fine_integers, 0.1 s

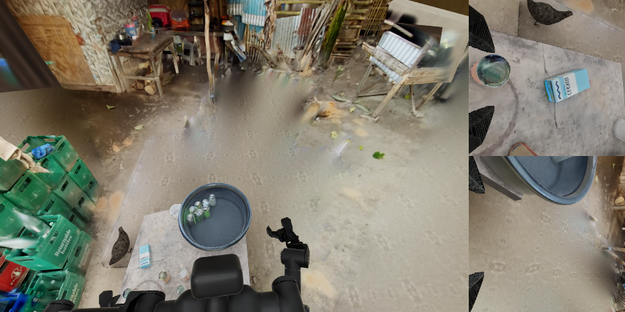R 481 -339 198, 78 21 -59, 26 -97 0, 95. L 172 540 117, 63 0 -77, 0 -100 0, 70. Camera -64 -55 1442, 68 -4 -73, -8 -100 -1
48149,-33938,19848,-26765,-3470,-13576,9460,17235,54044,11652,29569,43,10575,7034

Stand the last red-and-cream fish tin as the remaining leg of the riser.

48149,-33938,19848,-26765,-3470,-13576,9460,17044,55668,11554,29563,3,10754,7064
